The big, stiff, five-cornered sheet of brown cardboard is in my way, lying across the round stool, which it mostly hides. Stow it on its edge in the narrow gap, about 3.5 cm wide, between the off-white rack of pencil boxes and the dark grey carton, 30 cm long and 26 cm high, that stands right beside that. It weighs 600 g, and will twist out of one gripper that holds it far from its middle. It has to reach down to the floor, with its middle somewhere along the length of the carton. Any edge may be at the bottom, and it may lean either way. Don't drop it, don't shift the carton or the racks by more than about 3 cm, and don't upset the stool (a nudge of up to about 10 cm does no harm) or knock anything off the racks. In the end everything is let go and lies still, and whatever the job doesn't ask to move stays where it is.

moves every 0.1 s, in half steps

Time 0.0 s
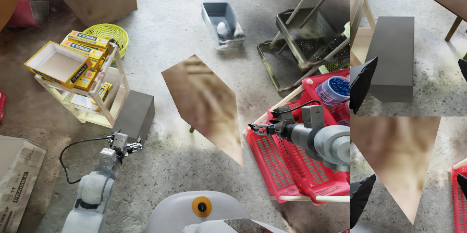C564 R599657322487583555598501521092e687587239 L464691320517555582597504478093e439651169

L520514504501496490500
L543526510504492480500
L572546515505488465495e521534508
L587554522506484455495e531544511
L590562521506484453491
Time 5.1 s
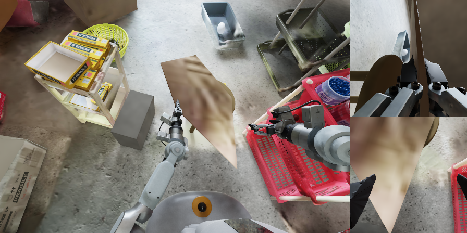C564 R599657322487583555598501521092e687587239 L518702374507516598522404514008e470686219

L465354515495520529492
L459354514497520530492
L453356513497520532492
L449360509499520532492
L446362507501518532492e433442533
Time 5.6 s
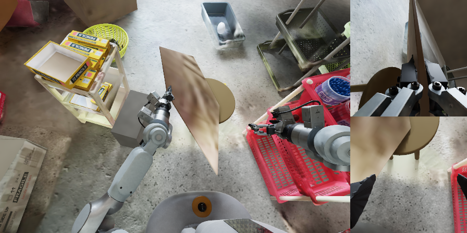C564 R599657322487583555598501521092e687587239 L506674376519530594552416516008e446671228

L440374504501518534492e440440526
L436378504503518534492
L426388501503516534492
L426398499503518534492
L421414494505518536492
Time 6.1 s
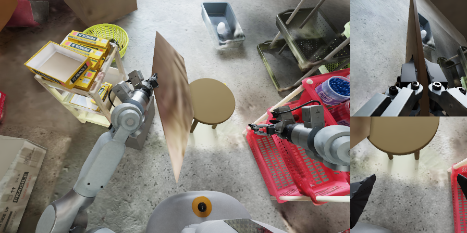C564 R599657322487583555598501521092e687587239 L488652375525539589578438505008e430653231

L415426494505516536492
L409440491503516534492
L406442487505516534491
L398452484505514534491e449392451
L394460480505516534491e454386444
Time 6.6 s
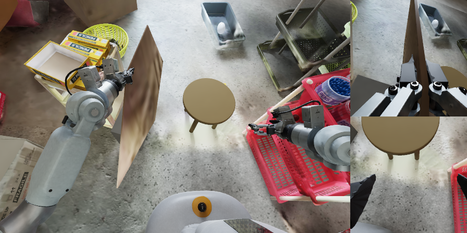C564 R599657322487583555598501521092e687587239 L465641370526546585594467490009e417630222

L389472475505516536491
L385482473507514533491
L397486474507512527491
L407486477506510524491
L426488479506508520491
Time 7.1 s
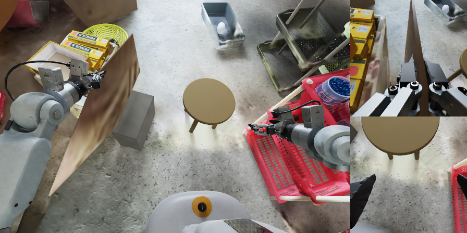C564 R599657322487583555598501521092e687587239 L439639363524549584597493477009e412609209

L434490482506506516491
L454490486505504510491
L465492491505502506492
L484492498
L492492503
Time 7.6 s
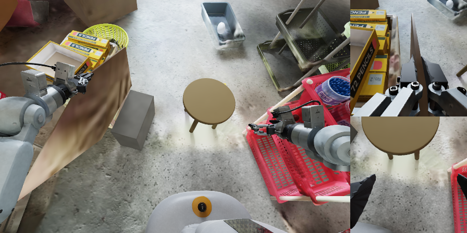C564 R599657322487583555598501521092e687587239 L430639360523549584596500474008e412600205

L500488504
L502488504
L502488504
L502488504
L502488504
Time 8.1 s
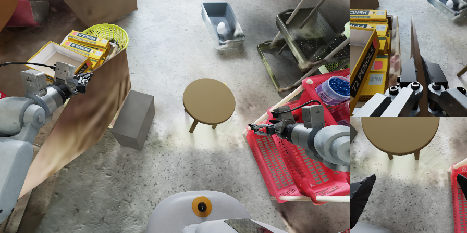C564 R599657322487583555598501521092e687587239 L430639360523549584596500474008e412600205

L502490502
L502492502
hold
hold
hold
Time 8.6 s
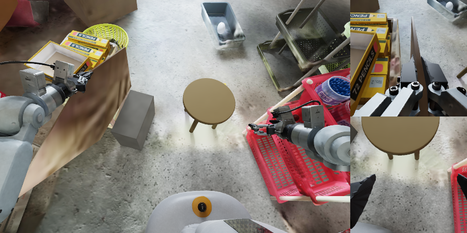C564 R599657322487583555598501521092e687587239 L430638360523548585596500474008e412601205

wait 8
L498518500
L498534500
L496570504500498500492
L497592508502498500492
L503608512506498499492
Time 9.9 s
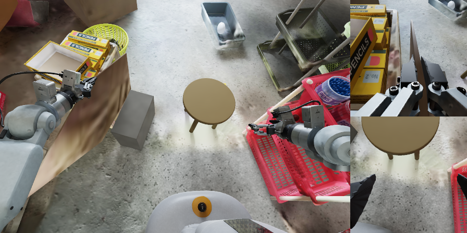C564 R599657322487583555598501521092e687587239 L430650362522545586597502474008e412604207

L506610516508498501492
L511612515510500501492
L515608515510500499492
L513606515510500499492
L514604517510500499492
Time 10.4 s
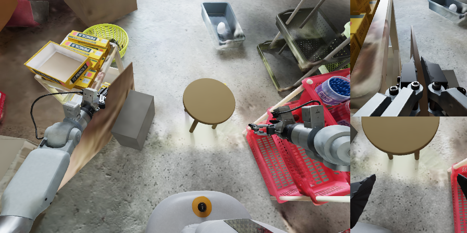C564 R599657322487583555598501521092e687587239 L435676367523535591596505474008e414620212

L507600513508498499492e519590514
L503592510506498497492e523584512
L497574506
L494566505504500500492
L496552502
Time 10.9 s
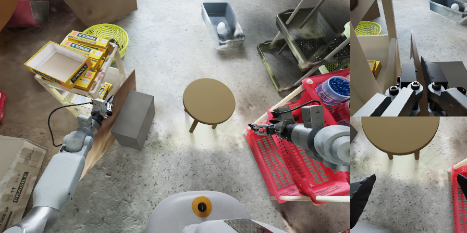C564 R599657322487583555598501521092e687587239 L435696369522531592597506475008e419637216

L500542500
L500516500
L502506500
L504506498
L504506498
L504506498
L504506498
L504506498
L504506498
L502504498
L502504498
L502504498
L502504498
L502504498
L502504498
L499502494508500497492
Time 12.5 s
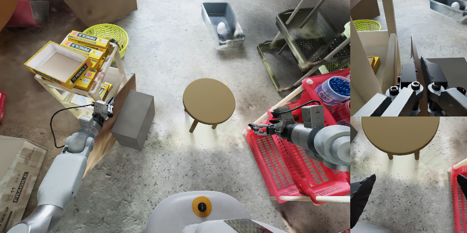C564 R599657322487583555598501521092e687587239 L435699369523529593597506475008e420640216

L499500488518500494492
L493506487518500494492
L491510487516500494492
L491512491510500497492
L494512497506500497492
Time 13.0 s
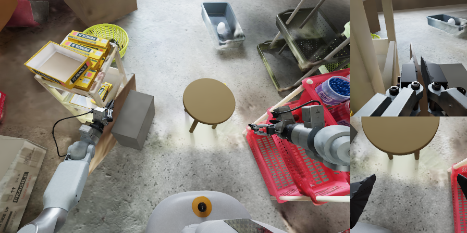C564 R599657322487583555598501521092e687587239 L435700367525516596596505474008e422645215

L500500500500500500492
L500500500500500500492
hold
hold
hold
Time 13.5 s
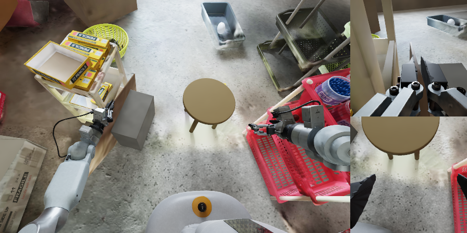C564 R599657322487583555598501521092e687587239 L435701367525516596596505474008e422646215

hold
L498500498504500500493
L498504496508500497492
L498506498508500497492
L496506500508500499492
L494504501
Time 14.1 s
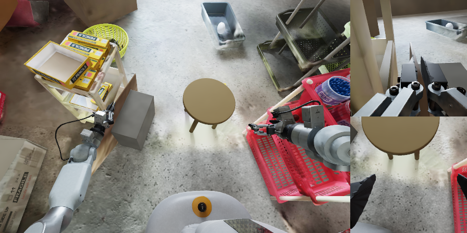C564 R599657322487583555598501521092e687587239 L435703365526511596596505474008e424649216

L496504502
L496500504
hold
hold
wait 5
L502500500500500500516
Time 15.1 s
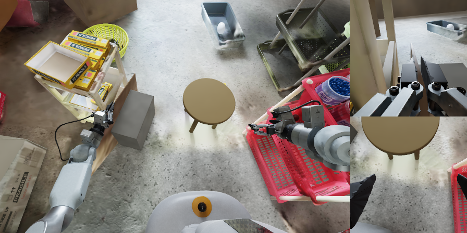C564 R599657322487583555598501521092e687587239 L434703366525510596596506474008e425650216

L502500500500500500516
L502500500498500498514
L502502500498500500506
hold
hold
